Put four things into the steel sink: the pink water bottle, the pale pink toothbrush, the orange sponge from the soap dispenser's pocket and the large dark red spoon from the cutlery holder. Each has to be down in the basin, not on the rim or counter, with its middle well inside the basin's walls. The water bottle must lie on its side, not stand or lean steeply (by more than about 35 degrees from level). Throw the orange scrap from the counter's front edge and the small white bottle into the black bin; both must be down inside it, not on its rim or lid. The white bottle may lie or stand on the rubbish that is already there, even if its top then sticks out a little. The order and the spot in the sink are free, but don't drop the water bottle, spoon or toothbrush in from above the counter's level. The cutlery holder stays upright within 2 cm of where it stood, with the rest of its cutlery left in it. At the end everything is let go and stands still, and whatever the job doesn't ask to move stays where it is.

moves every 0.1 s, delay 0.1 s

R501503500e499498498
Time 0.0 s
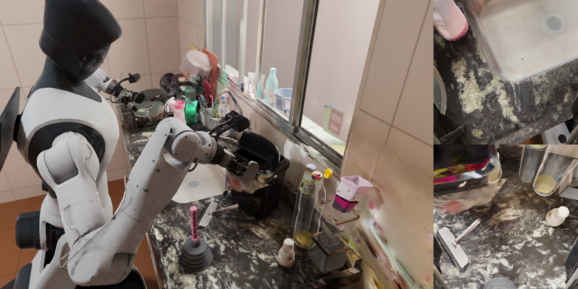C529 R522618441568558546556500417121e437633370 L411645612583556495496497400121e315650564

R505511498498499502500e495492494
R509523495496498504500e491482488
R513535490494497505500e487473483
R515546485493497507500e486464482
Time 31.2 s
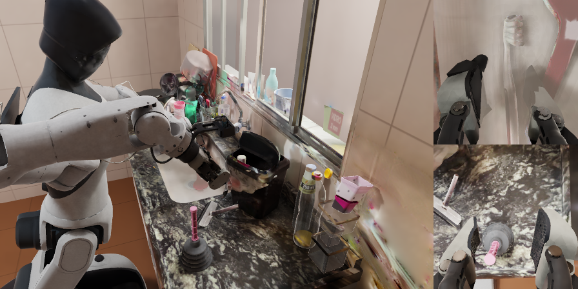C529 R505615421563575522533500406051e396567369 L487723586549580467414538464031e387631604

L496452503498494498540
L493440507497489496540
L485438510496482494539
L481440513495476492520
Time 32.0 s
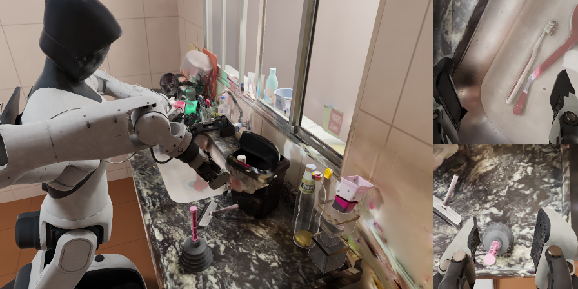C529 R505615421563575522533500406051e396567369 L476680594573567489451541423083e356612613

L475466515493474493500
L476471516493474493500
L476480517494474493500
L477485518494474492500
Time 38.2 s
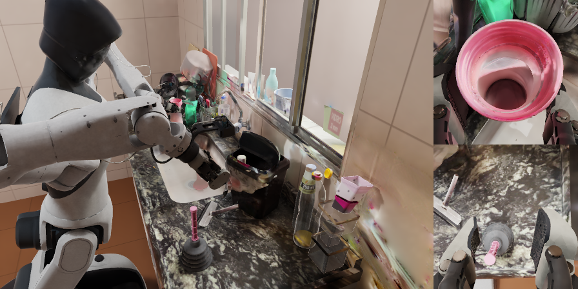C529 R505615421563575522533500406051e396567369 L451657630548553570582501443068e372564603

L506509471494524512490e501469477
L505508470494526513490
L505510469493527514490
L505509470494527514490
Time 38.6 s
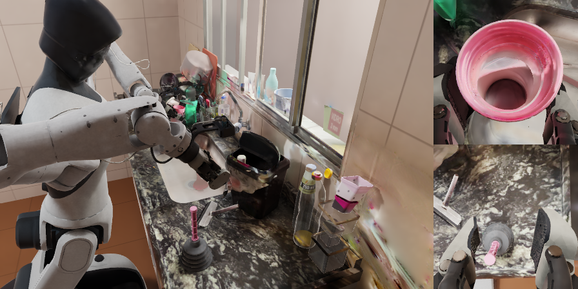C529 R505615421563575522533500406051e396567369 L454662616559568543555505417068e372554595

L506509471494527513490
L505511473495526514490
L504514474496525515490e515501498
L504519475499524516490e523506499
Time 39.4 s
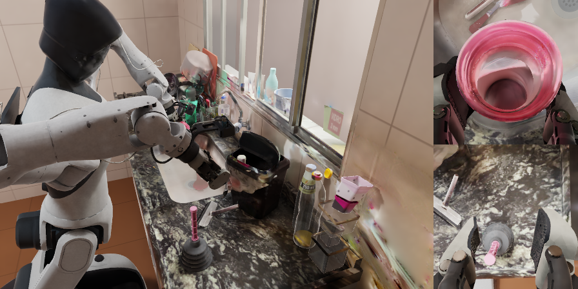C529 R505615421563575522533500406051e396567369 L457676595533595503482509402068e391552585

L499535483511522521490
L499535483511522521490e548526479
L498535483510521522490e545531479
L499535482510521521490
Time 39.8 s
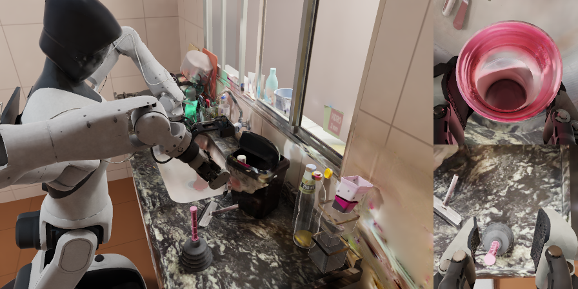C529 R505615421563575522533500406051e396567369 L457689589504599513449513415068e411560576

L500535482511522521490
L499535483510521521490
L499535485509520519490
L499535489506513513490
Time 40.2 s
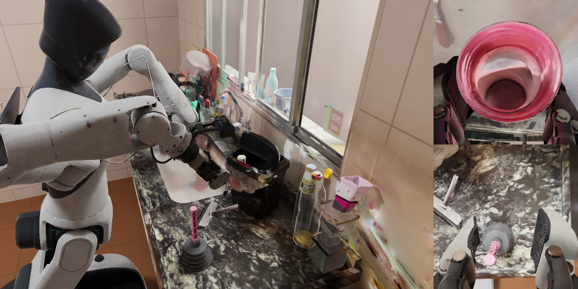C529 R505615421563575522533500406051e396567369 L456702583482594530423505436068e427575564

L498534493503507507490
L497532497502503504490e508532502
L497531499e505530505
L498519498499500501526
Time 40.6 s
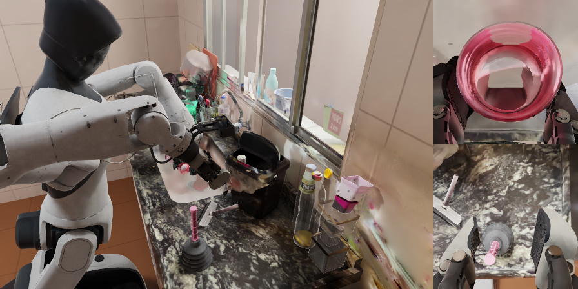C529 R505615421563575522533500406051e396567369 L456715580476590537417501444068e433588559

L497507500500500500526
L499501500500500500522
L498501500500500501505
hold
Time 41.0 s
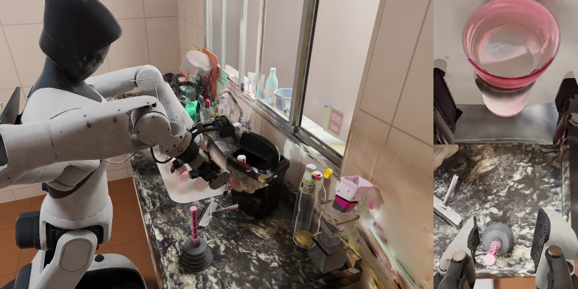C529 R505615421563575522533500406051e396567369 L456718580476590537417501444093e433592560

hold
hold
hold
hold
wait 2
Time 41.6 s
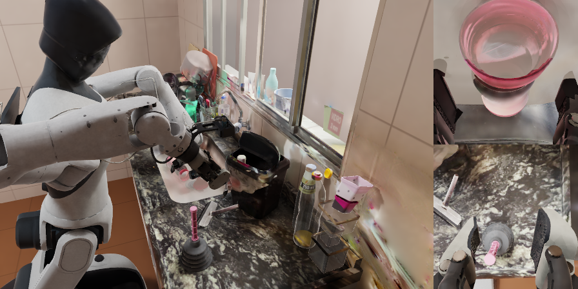C529 R505615421563575522533500406051e396567369 L456718580476590537417500444093e433592560

hold
hold
hold
hold
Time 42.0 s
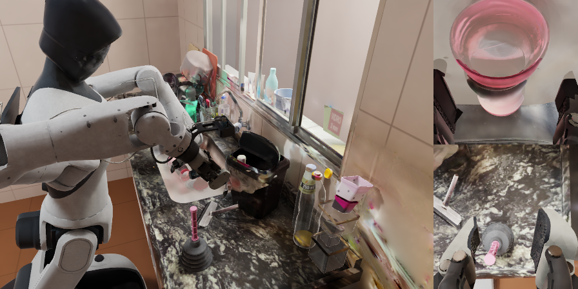C529 R505615421563575522533500406051e396567369 L456718580476590537417500444093e433591560

hold
L500487499
L499473499
L505455495497498495485
L509444491495497492485
L519440484491495487491
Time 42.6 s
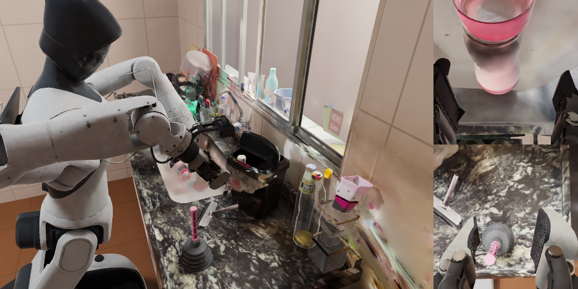C529 R505615421563575522533500406051e396567369 L456706579477591534418501443084e430581562

L526442478488493483500e465450525
L530444476486491481500e461458530
L531447474485491480500
L535454472485491479500
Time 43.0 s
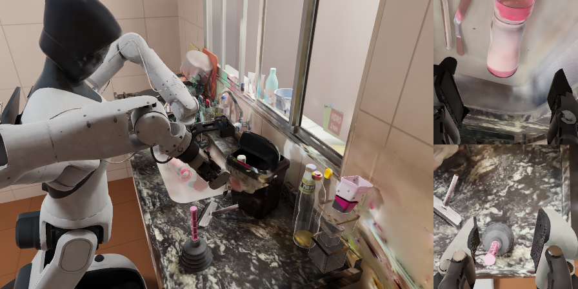C529 R505615421563575522533500406051e396567369 L466684570497599516426508434078e417562570

L538459471485491479500
L542467470484491479500
L546473470484490478500e487504521
L547479469484490478500e495512521
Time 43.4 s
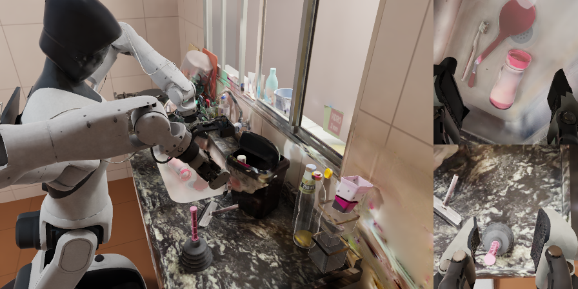C529 R505615421563575522533500406051e396567369 L483668558527596495440513421078e408556577

L547483466483491479500
L547485466483491480500
L549485468483491479500
L547486469484491479500
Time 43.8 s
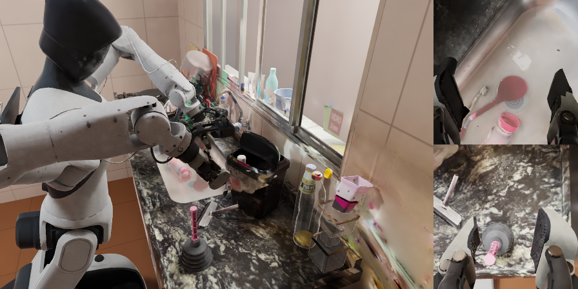C529 R505615421563575522533500406051e396567369 L504660545558579480455510411078e409563582

L545488470485491481500
L534492476488494486500e516528503
L523495482491496490500e512523503
L511498491495497495500
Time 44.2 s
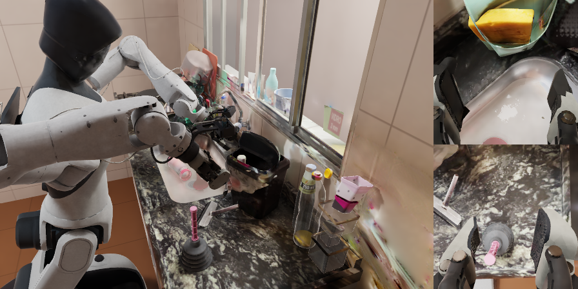C529 R505615421563575522533500406051e396567369 L520655534578557474467501406078e415572584

L503500497
hold
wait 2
L511506496
L523512494
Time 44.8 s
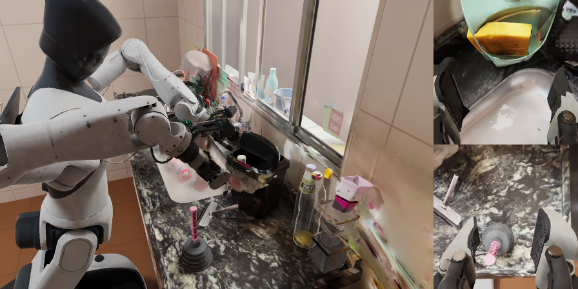C529 R505615421563575522533500406051e396567369 L523655533580554474469500405078e417575583

L529518492500499500500
L531521492
L526520492
L522517494
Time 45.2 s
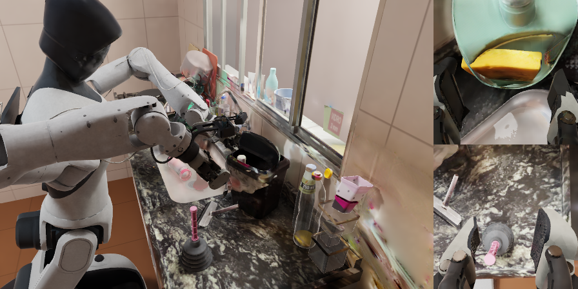C529 R505615421563575522533500406051e396567369 L534661530580554474470500405078e424582577

L512510496500499500460
L504504498500499500460
L499502496500501501460
L497503497500501501460
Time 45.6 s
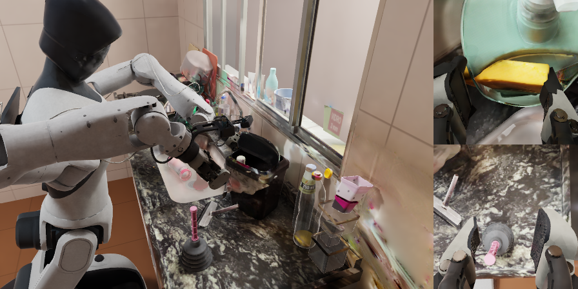C529 R505615421563575522533500406051e396567369 L539664529581553476471500404063e427587573

L497504497500501501460
L497504497500501501460
L498503497
L498503497
L498503498
L498503498
L497492498
L495481499
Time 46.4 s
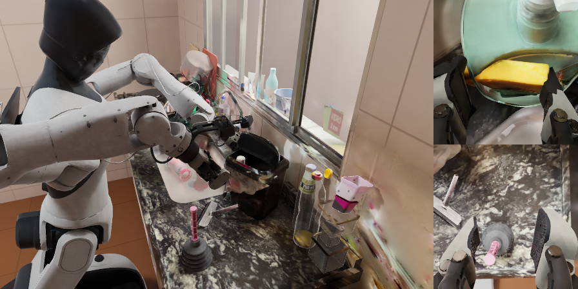C529 R505615421563575522533500406051e396567369 L539663529581554475471500404063e427586573

L494470500
L496462503500500499460
L489465507500499498460
L480471510500499498460
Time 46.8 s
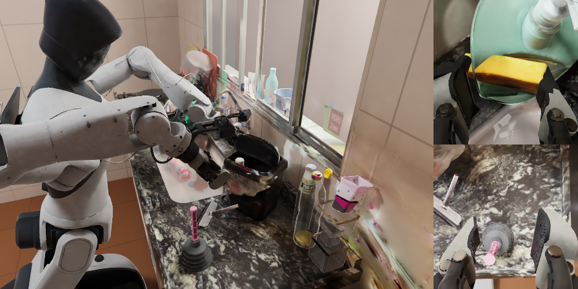C529 R505615421563575522533500406051e396567369 L535655528579556475470499405054e424579576

L478478510500500499460
L480483509500500499470
L500500500500500500484
L500500500
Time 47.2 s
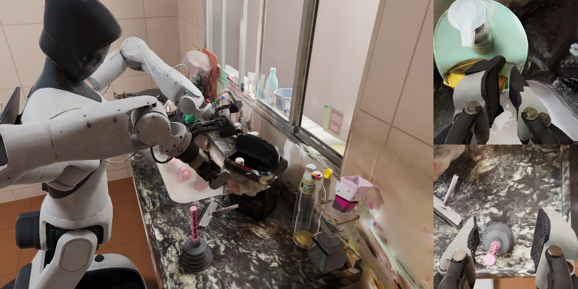C529 R505615421563575522533500406051e396567369 L527648531579555474470499405002e417573581

L497499502
L499495504
L502496504
L502497504
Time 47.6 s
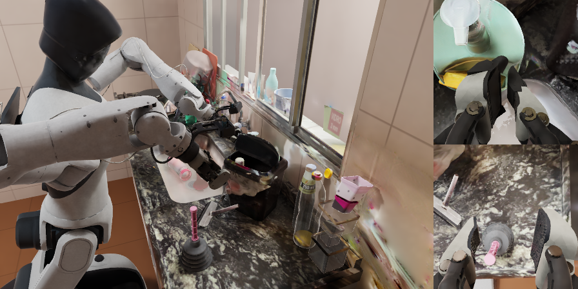C529 R505615421563575522533500406051e396567369 L527649530579556474469499405000e417573582

L502497504
L497502510499499496540
L492509516498499492540
L487524523497500489540
L485532527496500486540
L488531524497499489536
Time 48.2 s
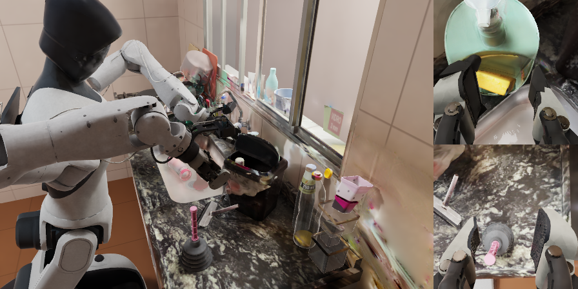C529 R505615421563575522533500406051e396567369 L524652537587541472469500405049e415578587

L492526518497500492522
L497512508498500496508
L499507506
hold
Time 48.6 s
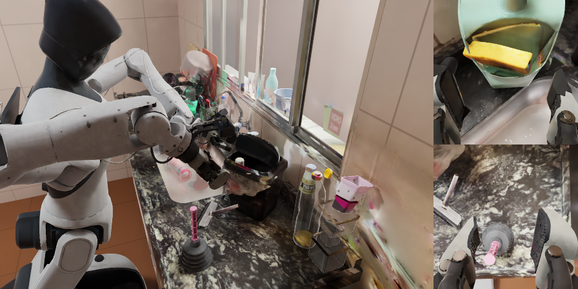C529 R505615421563575522533500406051e396567369 L521660543590532471469500405078e414586592

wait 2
L506503501500507500500
L512507503500514500500
L516511506502512499500
L517512503502509500500
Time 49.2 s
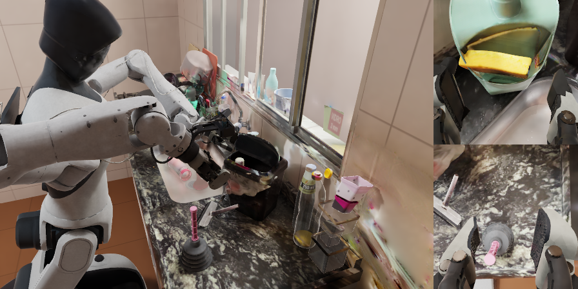C529 R505615421563575522533500406051e396567369 L525661543586532460458500409078e416588591

L517511495501505500500
L518510494
L510507493500500500460
L503503497499500500460
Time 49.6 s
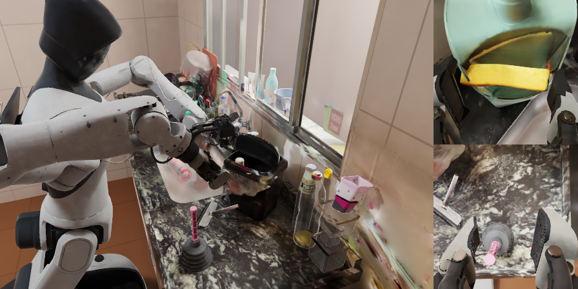C529 R505615421563575522533500406051e396567369 L531665541583532455452501412072e420592587

L500502499500501501460e504496494
L499502499500501501460e504495494
L501499501501500500464
L501499501500500499478
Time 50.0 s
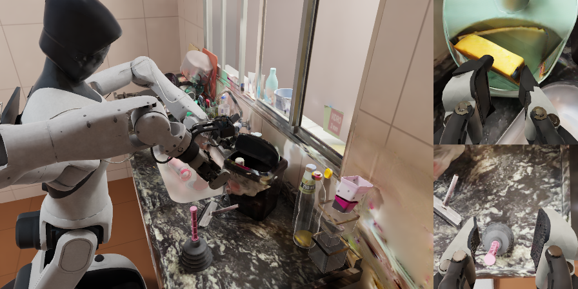C529 R505615421563575522533500406051e396567369 L531666540583533454452500412013e422592585

L500500500500500500495
hold
hold
hold
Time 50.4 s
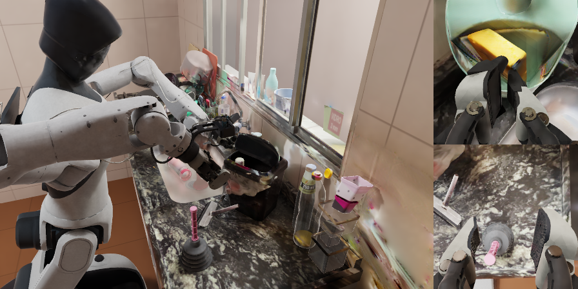C529 R505615421563575522533500406051e396567369 L532665541583532455452500412000e422592585

hold
hold
hold
L492495504499495502500
L485491508498490504500
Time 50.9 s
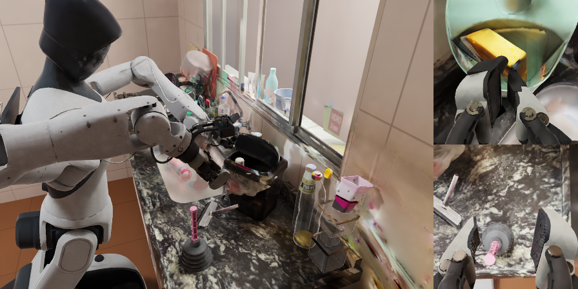C529 R505615421563575522533500406051e396567369 L531665541584533456453500412000e421591585

L486490504496487506532
L492491499495485507532
L495491492494482509524
L498491489494479510506
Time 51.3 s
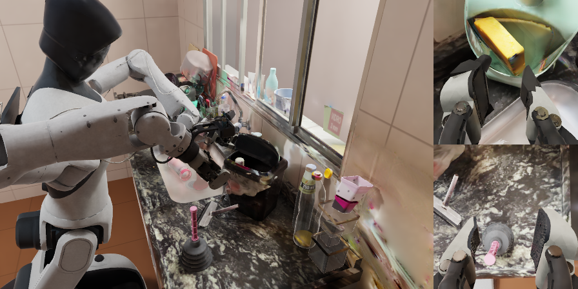C529 R505615421563575522533500406051e396567369 L527663544588540473474492404028e418586587

L499490485494478510500
L498491483494478511500
L499491484493478510500
L500491484493479509500
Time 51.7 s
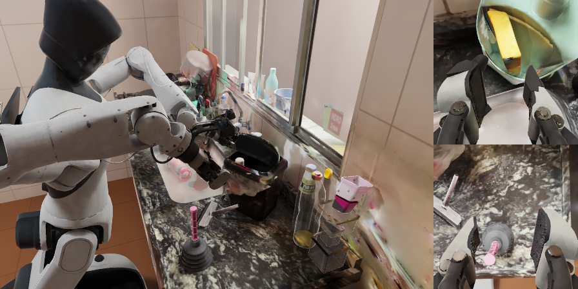C529 R505615421563575522533500406051e396567369 L526660541585553501511483402031e421583583

L500494487495485507500
L501496490496490505500
L501498497498494502500
L501499498e502495493
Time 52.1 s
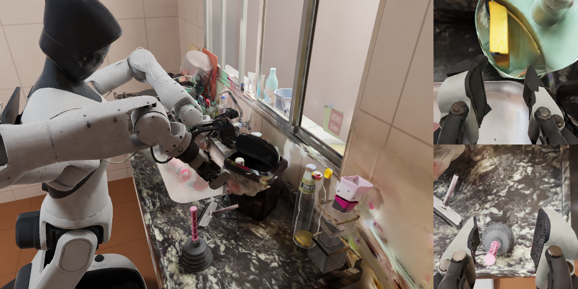C529 R505615421563575522533500406051e396567369 L526658537578561514533479408031e424584578

Le501494495
L501499501
hold
hold
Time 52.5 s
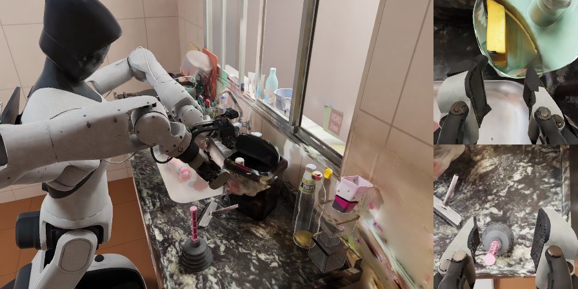C529 R505615421563575522533500406051e396567369 L526658536578561514534479408031e425583576

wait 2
L506497506
L512494512
L516498513
L516504510e505497489
L514510506e507500487
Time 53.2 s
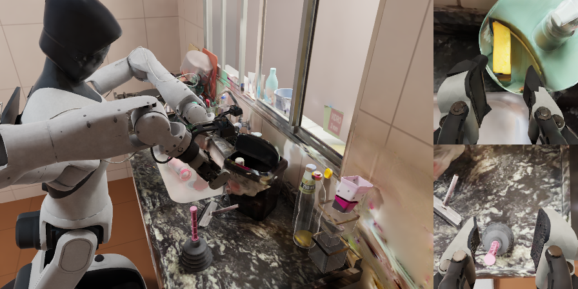C529 R505615421563575522533500406051e396567369 L531657540578561514534478408031e425583575

L513511505
L508506502500500501468
L502505501500500501468
L500501500500500500481
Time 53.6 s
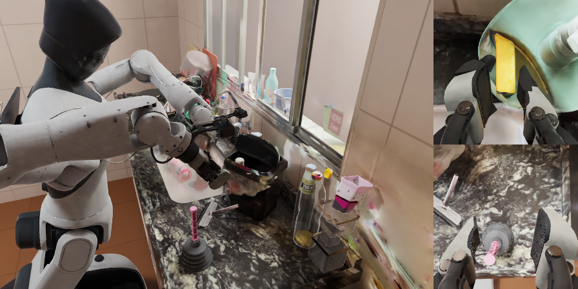C529 R505615421563575522533500406051e396567369 L535660541578562514534479408009e427583572

hold
hold
hold
hold
L499499498500500500538
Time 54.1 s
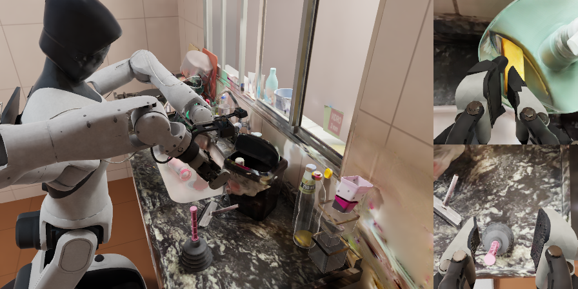C529 R505615421563575522533500406051e396567369 L535660541578561514534479408000e427583571

L498497495500500500538
L499497496500500500528
L500497497500500500509
L501498499
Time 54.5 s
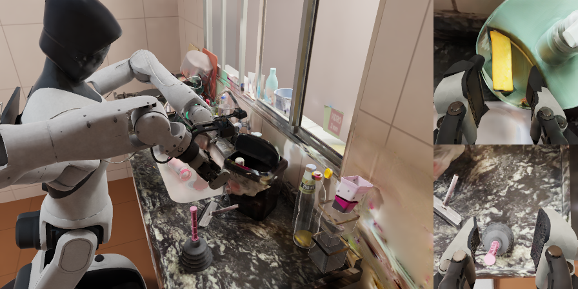C529 R505615421563575522533500406051e396567369 L534660541577562514534479408036e427583571

L501498499
L501498499
L501498499
hold
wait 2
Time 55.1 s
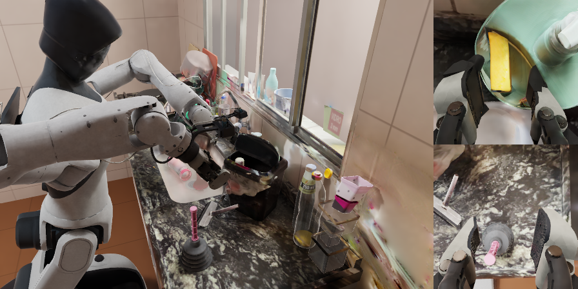C529 R505615421563575522533500406051e396567369 L534660540577562515534479408037e428583571

hold
L501505503499499499500
L503511505498498499500
L504516504
L504517501
L502511499500500500462
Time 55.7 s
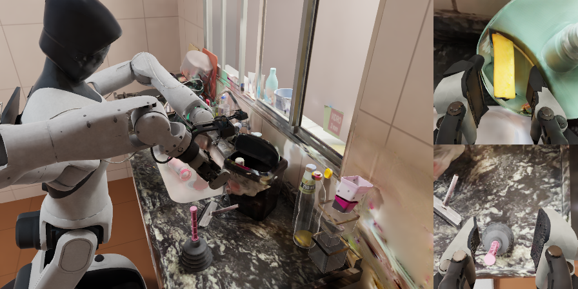C529 R505615421563575522533500406051e396567369 L536663541578561515535477409037e428586571

L500506500501500500462
L501501501501500500476e501496496
L500502501500501500491e501495496
L500500502500500500491
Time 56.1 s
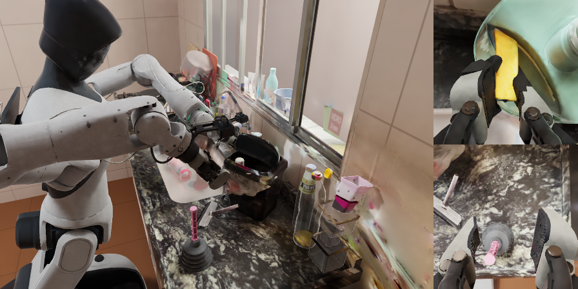C529 R505615421563575522533500406051e396567369 L536665541578561515535477409009e429587569

L499500502501500500491
hold
hold
hold
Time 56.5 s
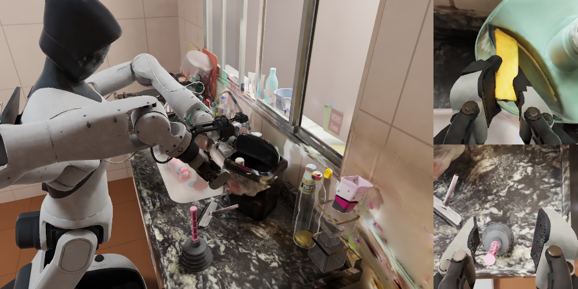C529 R505615421563575522533500406051e396567369 L536665541578561515535477409009e429586569

hold
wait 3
L500499500
L500497500
L499496500
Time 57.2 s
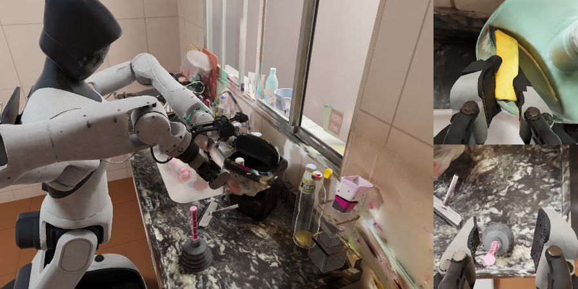C529 R505615421563575522533500406051e396567369 L536665541578561515535477409009e429586569

L499495501
L499497502
L500497502
L499496501
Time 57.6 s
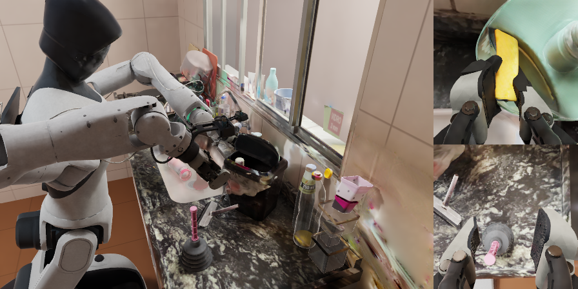C529 R505615421563575522533500406051e396567369 L536664541578561515535478409009e429585569

L499495501
L499495501
L499497501
L499497501
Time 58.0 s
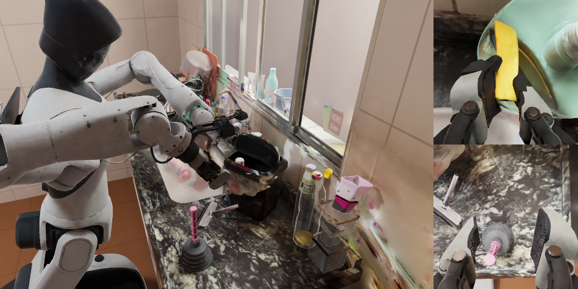C529 R505615421563575522533500406051e396567369 L536662541578561515535478409009e428584570

L499496501
L500495501
L500495501
L499496501
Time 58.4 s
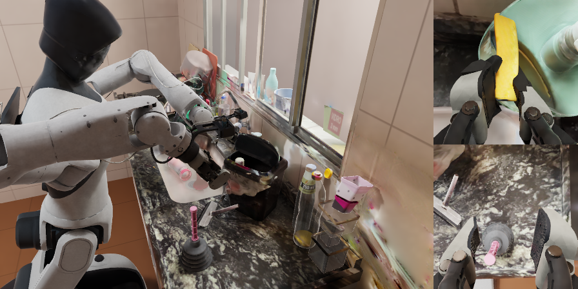C529 R505615421563575522533500406052e396567369 L535661542578561515535478409009e428583570

L499496501
L499496501
L499495501
L499495501
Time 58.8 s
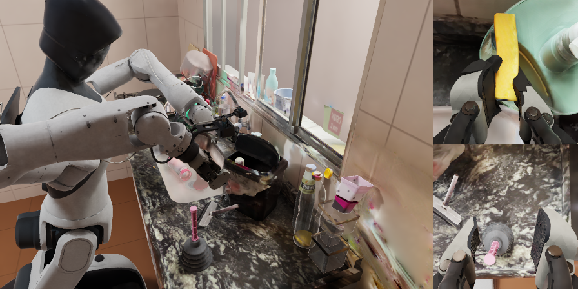C529 R505615421563575522533500406052e396567369 L535659542578561515535478409009e427582570

L500496501
L500497501e499494497
L499496501e499493498
L499495501
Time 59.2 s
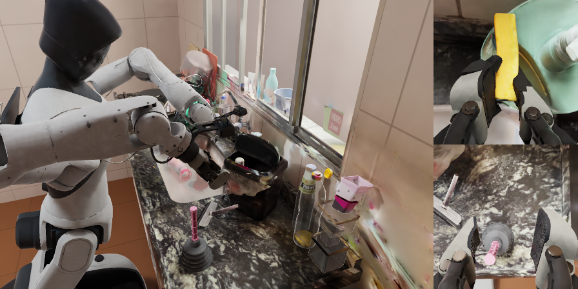C529 R505615421563575522533500406052e396567369 L535658542578561515535477409009e427580570

L499495501
L500497501
L499497502
L499496502
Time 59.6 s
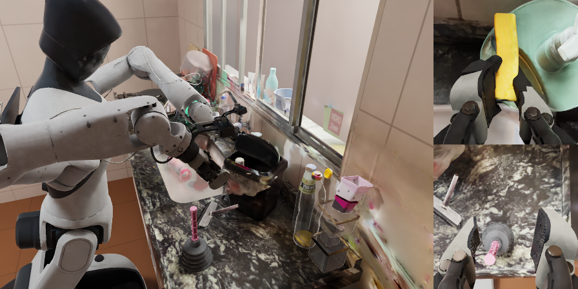C529 R505615421563575522533500406052e396567369 L535657542578561515535477409009e426579570

L499495502
L499495501
L499498501
L499497501
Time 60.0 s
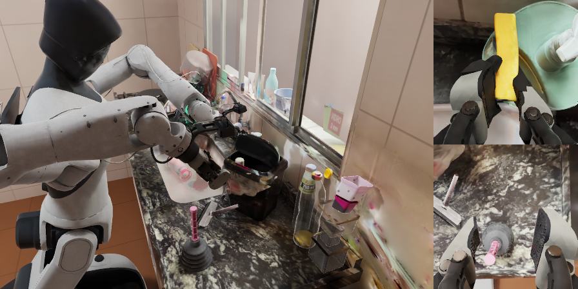C529 R505615421563575522533500406052e396567369 L534655543578561515535478409009e426578571

L499496501
L499495501
L499495501
L500496501
